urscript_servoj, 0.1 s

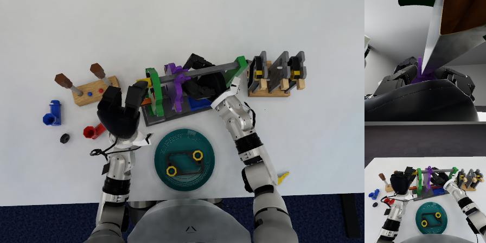R joints -33 -16 25 30 63 7 16, 366 -3 187, -13 74 66, 98 18 -1, 26, tips -12 65 124, -13 99 122, -48 41 56. L joints -4 9 -10 -7 72 -3 50, 338 94 204, 91 -40 -10, 5 -15 99, 17, tips 7 65 122, 9 89 129, 47 35 55. Camera 155 15 692, 20 -1 -98, -3 -100 1
servoj([-0.5758, -0.2829, 0.4360, 0.5322, 1.0919, 0.1278, 0.2765]) # right
rq_move(184) # right
set_thumb([-0.012, 0.065, 0.124]) # right
set_index([-0.013, 0.099, 0.122]) # right
set_middle([-0.048, 0.041, 0.056]) # right
servoj([-0.0691, 0.1652, -0.1794, -0.1280, 1.2552, -0.0567, 0.8703]) # left
rq_move(210) # left
set_thumb([0.007, 0.065, 0.122]) # left
set_index([0.009, 0.089, 0.129]) # left
set_middle([0.047, 0.035, 0.055]) # left

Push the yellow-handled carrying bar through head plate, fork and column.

rq_move(250) # right
set_index([-0.013, 0.100, 0.122]) # right
servoj([-0.0770, 0.1567, -0.1885, -0.1205, 1.2629, -0.0521, 0.8715]) # left
rq_move(255) # left
set_index([0.009, 0.090, 0.129]) # left
